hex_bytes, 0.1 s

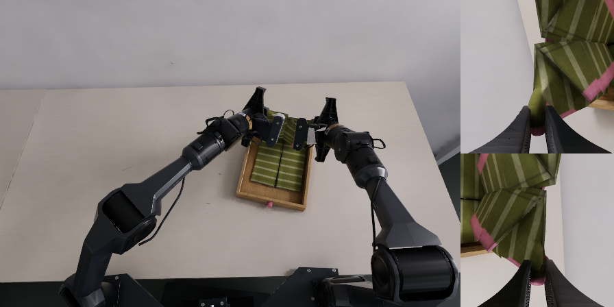R 229 680 440, -7 71 70, 10 -69 71, 12. L 86 669 474, 48 57 67, -23 81 -54, 12. Camera 887, -1 89 46, 100 1 0

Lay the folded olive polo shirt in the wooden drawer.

80A75E7F88377FA825FFF8178A17E07A57FF7C2FFF
